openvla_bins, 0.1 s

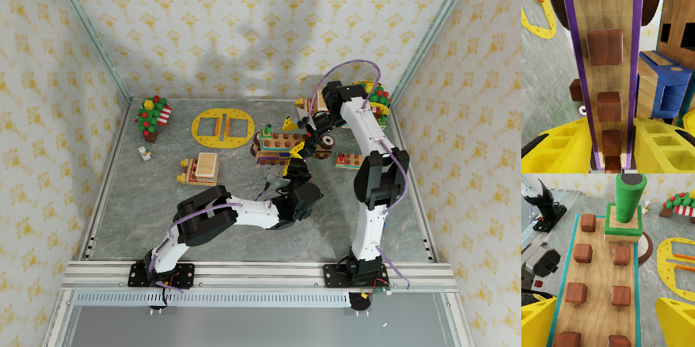R 90 -103 882, -85 39 35, -19 -86 47, 82. L 99 -40 917, -10 -85 52, 22 -53 -82, 31. Camera 954, 1 -49 -87

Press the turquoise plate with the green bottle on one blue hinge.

128 128 128 128 129 128 225 117 130 126 121 124 137 0
